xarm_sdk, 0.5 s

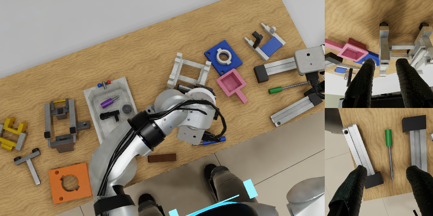R 233 -327 112, 4 35 -94, 97 -25 -5, 50. L 294 -96 118, 39 -31 -87, 65 76 2, 25. Camera 85 78 951, 24 -10 -97, -38 -92 0
right.set_servo_cartesian([232.6, -327.2, 111.8, -176.7, -20.3, 74.6])
right.set_gripper_position(569)
left.set_servo_cartesian([293.5, -95.7, 117.7, 178.5, 30.1, 138.6])
left.set_gripper_position(290)

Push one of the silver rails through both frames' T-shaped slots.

right.set_servo_cartesian([208.8, -350.3, 93.8, -178.7, -15.2, 93.1])
right.set_gripper_position(572)
left.set_gripper_position(295)
